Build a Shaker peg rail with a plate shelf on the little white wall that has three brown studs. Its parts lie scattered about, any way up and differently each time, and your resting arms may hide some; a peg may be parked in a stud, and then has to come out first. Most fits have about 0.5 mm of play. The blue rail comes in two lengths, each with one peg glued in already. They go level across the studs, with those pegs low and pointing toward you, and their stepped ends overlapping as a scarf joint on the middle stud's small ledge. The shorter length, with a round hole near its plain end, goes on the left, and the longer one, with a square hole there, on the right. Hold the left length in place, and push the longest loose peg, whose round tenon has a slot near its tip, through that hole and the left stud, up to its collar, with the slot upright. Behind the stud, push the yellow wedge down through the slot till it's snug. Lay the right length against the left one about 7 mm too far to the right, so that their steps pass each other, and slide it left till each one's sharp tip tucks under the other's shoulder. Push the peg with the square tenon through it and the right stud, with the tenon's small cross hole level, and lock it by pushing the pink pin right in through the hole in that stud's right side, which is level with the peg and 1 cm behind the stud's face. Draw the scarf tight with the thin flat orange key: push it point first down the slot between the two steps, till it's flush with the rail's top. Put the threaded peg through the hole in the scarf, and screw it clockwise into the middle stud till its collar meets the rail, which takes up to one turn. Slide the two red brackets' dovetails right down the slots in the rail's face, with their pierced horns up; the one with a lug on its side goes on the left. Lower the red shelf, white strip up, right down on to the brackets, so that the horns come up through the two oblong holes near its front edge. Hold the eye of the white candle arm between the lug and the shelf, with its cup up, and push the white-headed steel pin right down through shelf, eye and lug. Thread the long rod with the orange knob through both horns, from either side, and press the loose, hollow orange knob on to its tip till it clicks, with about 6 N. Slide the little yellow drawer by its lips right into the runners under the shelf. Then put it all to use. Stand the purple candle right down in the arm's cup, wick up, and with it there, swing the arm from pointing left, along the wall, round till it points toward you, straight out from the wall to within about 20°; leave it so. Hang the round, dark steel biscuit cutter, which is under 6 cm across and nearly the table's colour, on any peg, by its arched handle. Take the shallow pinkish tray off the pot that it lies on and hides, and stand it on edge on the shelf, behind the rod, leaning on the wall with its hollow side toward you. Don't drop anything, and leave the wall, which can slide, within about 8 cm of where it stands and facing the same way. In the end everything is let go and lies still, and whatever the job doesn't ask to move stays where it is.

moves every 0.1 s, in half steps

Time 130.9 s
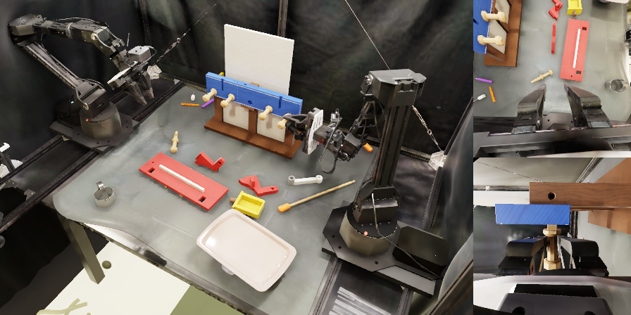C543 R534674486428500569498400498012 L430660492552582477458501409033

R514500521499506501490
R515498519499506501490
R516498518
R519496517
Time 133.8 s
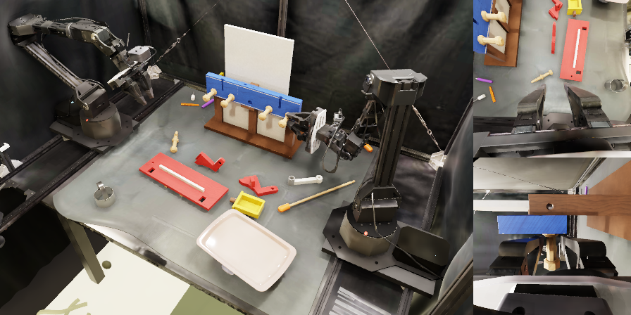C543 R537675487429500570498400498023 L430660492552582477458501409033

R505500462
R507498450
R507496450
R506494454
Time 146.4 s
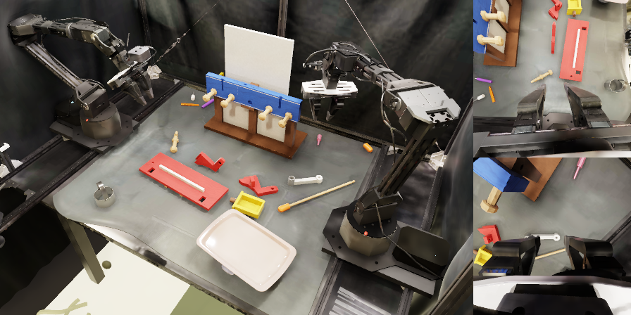C543 R560666469493599511402495483032 L430660492552582476458500409033

R456488396544450505500
R459498399546452509500
R464504400546454512500
R466508413540454512500
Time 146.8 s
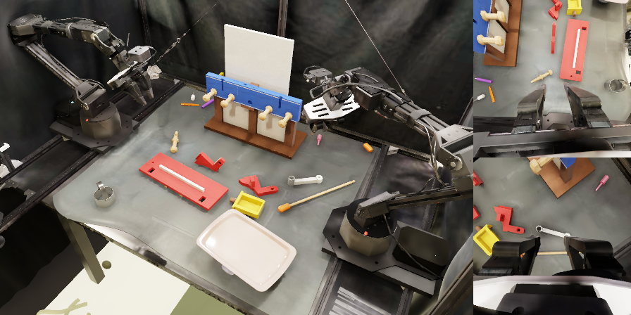C543 R554662450479590538411498455032 L430660492552582476458500409033

R468512422535456512500
R467514441525460509500
R469512453519462503500
R473512470511470499500
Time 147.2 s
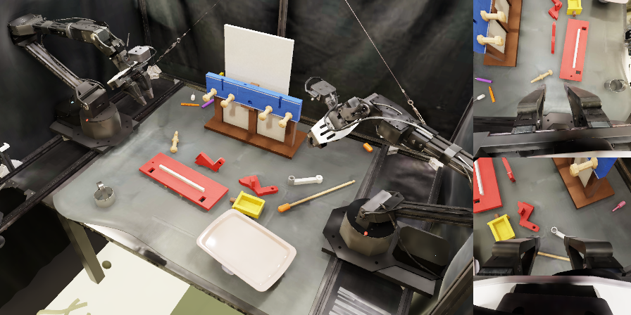C543 R549661439462580547424501436032 L430660492552582476458500409033

R478512480504478496500
R485514492500486494500
R489516501498492493500
R495518506495498493500
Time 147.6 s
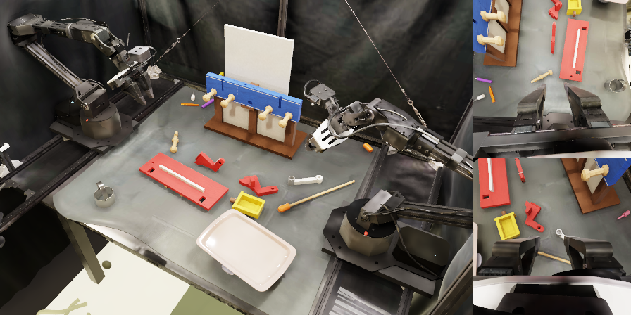C543 R547660437458578547428503430032 L430660492552582476458500409033

R495518506494498492500
R493516507494498492500
R493516507494498492500
R495512506496500496500
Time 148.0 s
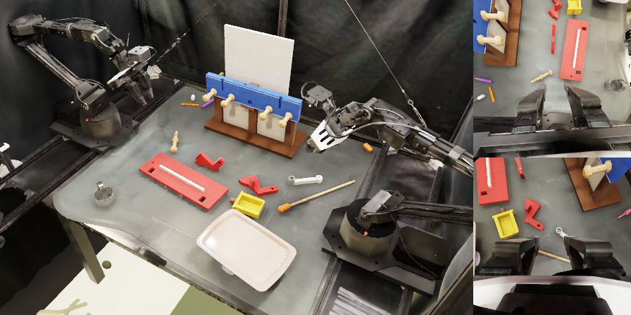C543 R547662437460580545429504430032 L430660492552582476458500409033

R496506504
hold
hold
hold
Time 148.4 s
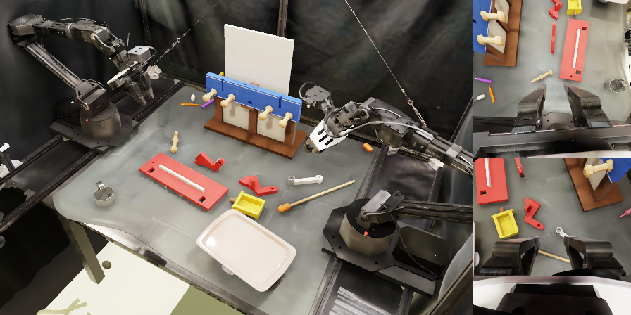C543 R546663437460580545429504430032 L430660492552582476458500409033

hold
hold
R500482500 L500482500
R500464500501500501500 L500466503500500497500
R503434497504500504500 L500432503498500493500
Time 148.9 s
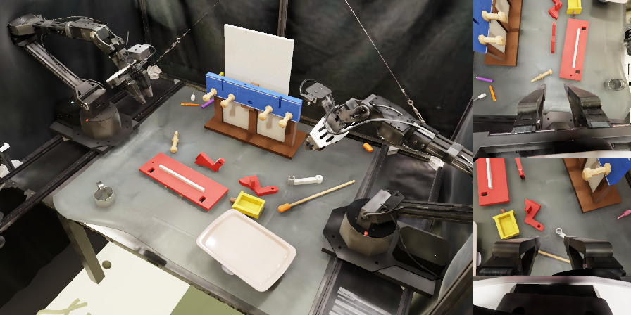C543 R546659437460580545429504430032 L429658493551583477458500409033

R504412496506500505500 L497406503495500490500
R509398490507500507500 L492392506495500488500
R513394485509500508500 L486390509495500488500
R516408482507500507500 L483402509497500489500
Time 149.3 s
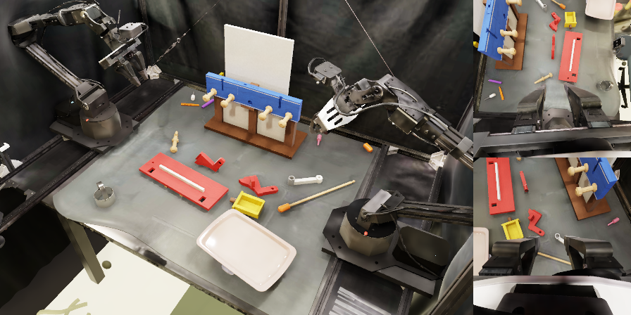C543 R548643436458577548429504430032 L427642494555579475458500409033

R513420482507500507500 L482416511497500489500
R512440484506500505500 L485434508497500492500
R509454487504500504500 L488448508497500492500
R508474491 L493466505497500494500
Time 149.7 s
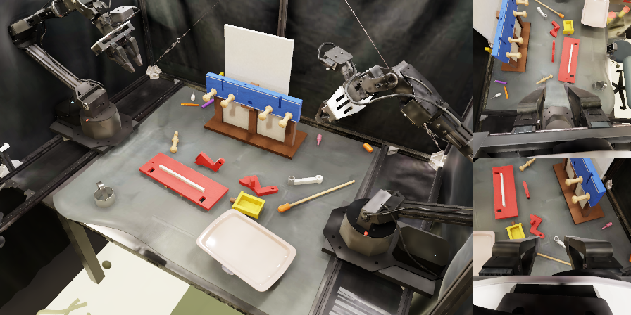C543 R550634434456574550429505430032 L425633495558577474458501409033

R504486496 L497480503
R503492497 L499488501
R501494499 L500488500
R501494499 L501490501
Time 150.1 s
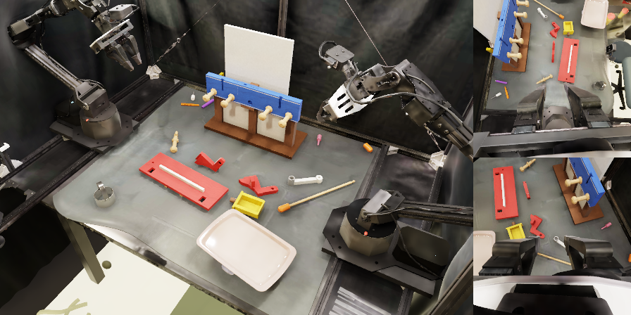C543 R550633433456574550429505430032 L424632495558577474458500409033

R501496499 L501490501
R501496499 L500492500
L500494500
hold
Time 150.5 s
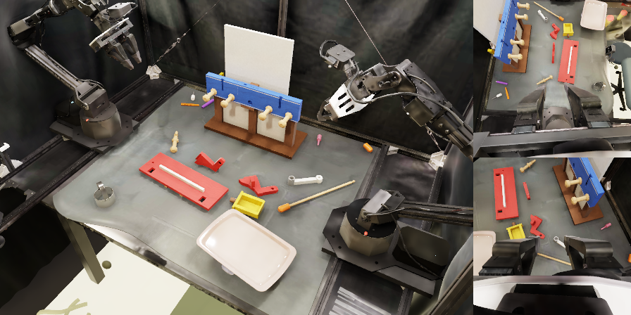C543 R550633433456574551429505430032 L424631495559576473458500409033

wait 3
R505508512500506500500 L506516497
R508516526501512499500 L510530495501500501500
R517528547494522495500 L517564491503502506500
R519540560487528488500 L519590488505502510500
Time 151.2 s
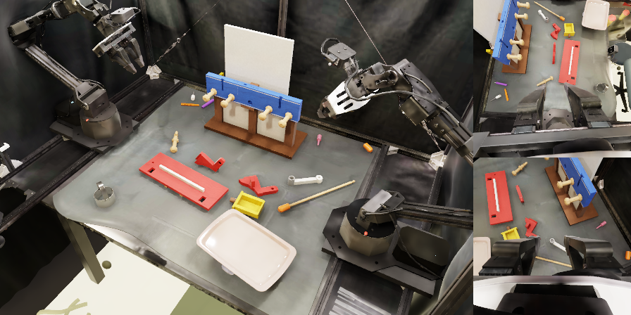C543 R552634438461575554423505437032 L427636494559576474459501409033

R519548574466538481500 L519606488505500512500
R516550581453542477500 L515612489505500512500
R517548591444544476500 L508602491505502512500
R519548595442544478500 L503590494503502511500
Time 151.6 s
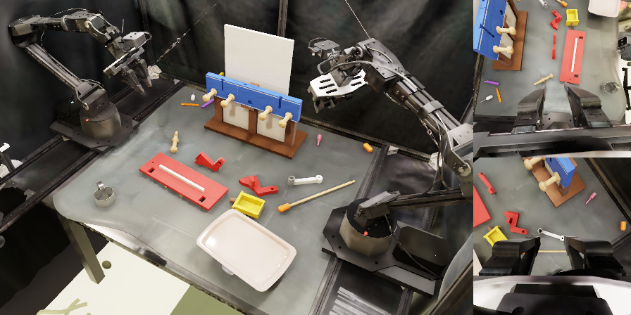C543 R555642450481589541411502455032 L430650493556579476459501409033

R526552599446544479500 L500570497503502508500
R531554600451542480500 L499556499503500508500
R542560603457540482500 L497536500502500507500
R549564601461540484500 L497524500
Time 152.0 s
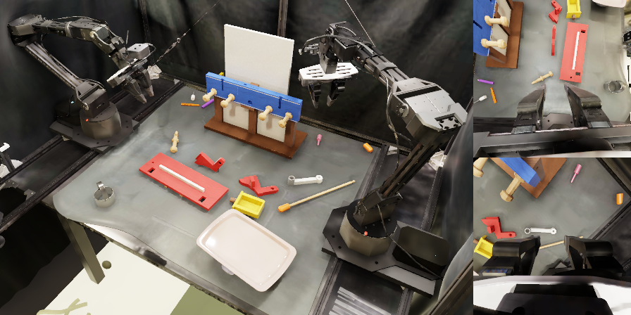C543 R560654470501600509402503482032 L430658492553581476458500409033

R556568602467538486500 L496516499
R556570599470536489500 L496514502
R553574596474532493500 L496514502
R549576592476530497500 L496514502
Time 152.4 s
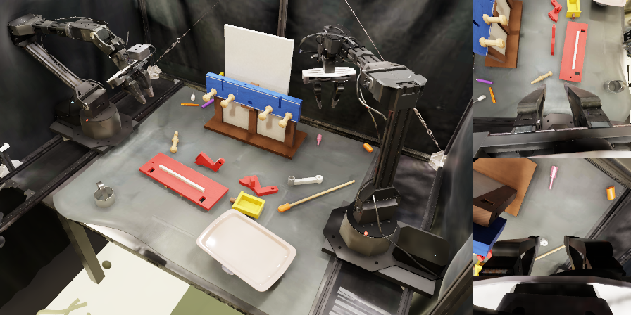C543 R569668488508599488400508502032 L430659492552582476458500409033

R538576586477526501500 L496510502
R533576580479524505500 L499506501
R522572571483522509500
R515570564485520511500
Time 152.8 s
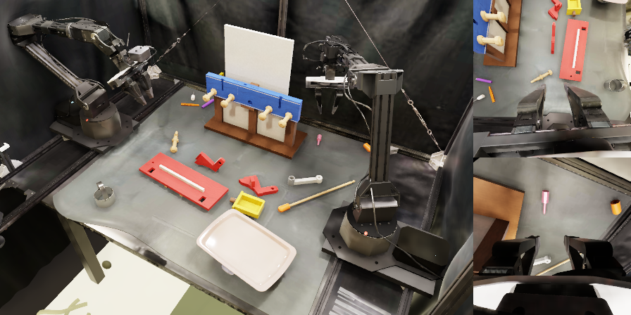C543 R574685502502596474401506515032 L430660492552582476458500409033

R508562553488516513500
R502554542491512513500
R500546527493508510500
R497542516493506507500
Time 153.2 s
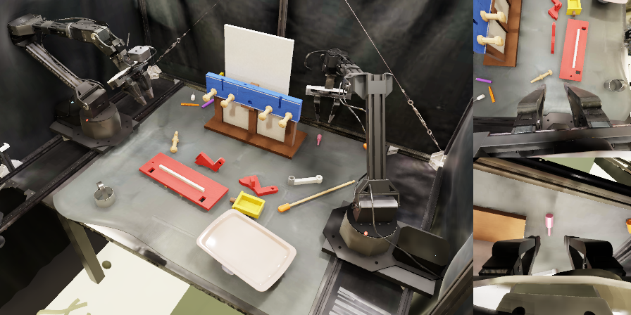C543 R575699509494594466402502522032 L430660492552582476458500409033

R496528504497504506500
R496518499
hold
R501490496
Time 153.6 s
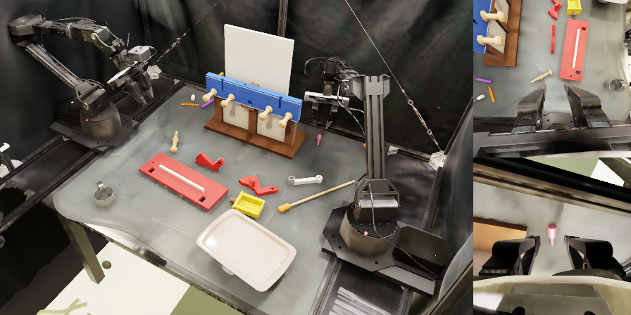C543 R574704509492593465403500523032 L430660492552582476458500409033

R501482496
R501482496
R503480497
R503480497
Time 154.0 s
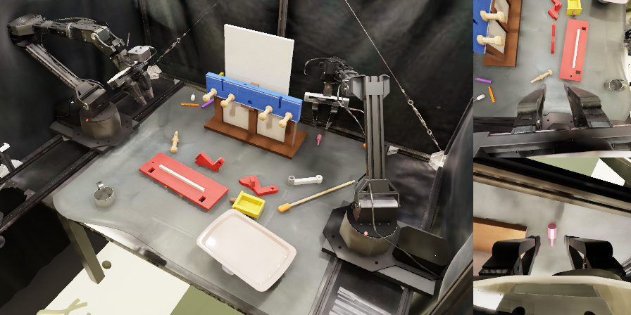C543 R574705509492593464403500523032 L430660492552582476458500409033

R501480499
R501478501
R501482501
R503490500
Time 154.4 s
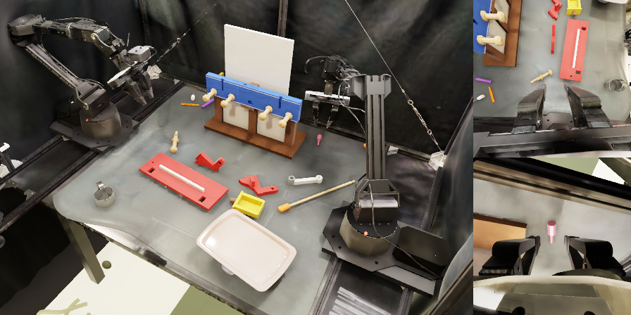C543 R574703509491593465403500524032 L430660492552582476458500409033

R500496500
hold
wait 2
R498494493
R498486487501498499500
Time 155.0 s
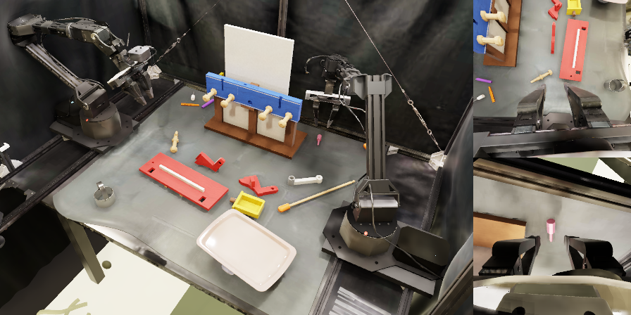C543 R574702508491593465403500524032 L430660492552582476458500409033

R496468475504498498500
R495452466506496497500
R492434455511494497500
R486424444514492496500
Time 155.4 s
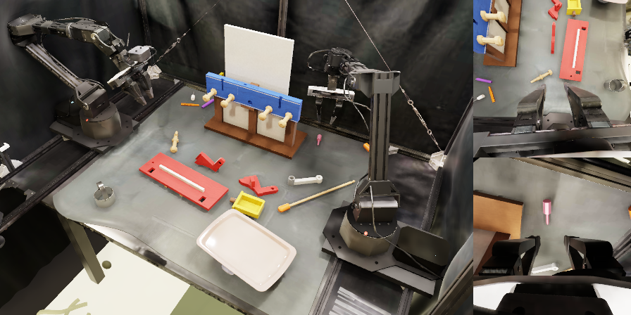C543 R574692502493595469403500523032 L430660492552582476458500409033

R478420432518488498500
R476422425518486498500
R472428418523482499500
R469436412524478500500
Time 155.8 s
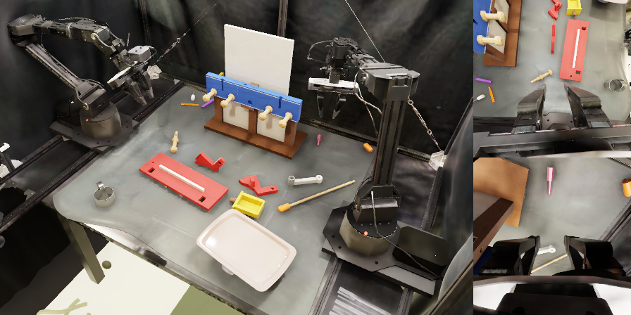C543 R571677488495598482401498514032 L430660492552582476458500409033

R461444409530470500500
R457452405531464501500
R452460403537458501500
R454466402541456502500
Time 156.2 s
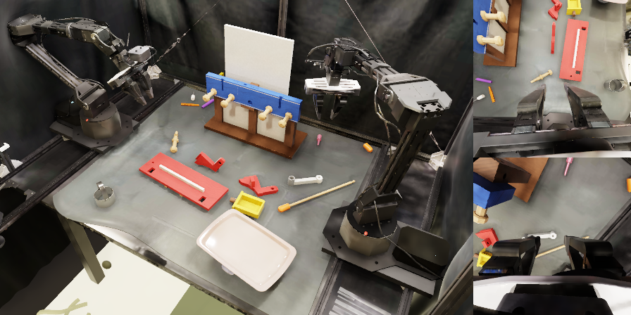C543 R564666471496600504400496492032 L430660492552582476458500409033

R455478400546454506500
R458484400547454507500
R461496403550452510500
R464504406552452511500
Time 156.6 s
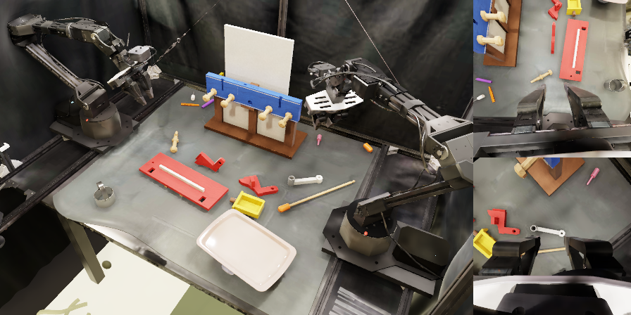C543 R557660453484593534407498463032 L430660492552582476458500409033

R462510417545452513500
R458514427537452512500
R458520446523458507500
R457520458514462502500
